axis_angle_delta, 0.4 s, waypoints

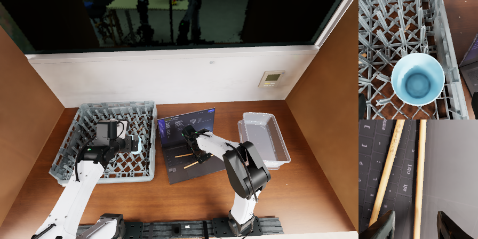R 314 -140 56, 16 -23 -96, -90 -43 -5, 38. L 330 214 230, 67 -8 -74, -10 -99 2, 92. Camera -62 -15 852, 63 -1 -78, -4 -100 -2

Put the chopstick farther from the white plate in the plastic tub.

right position: 0.5 0.5 -0.8; rotation: 0.68 -0.23 -0.70 2.9; gripper: 3.8
left position: 0.0 0.0 0.0; rotation: 0.27 0.96 0.04 0.4; gripper: 9.3
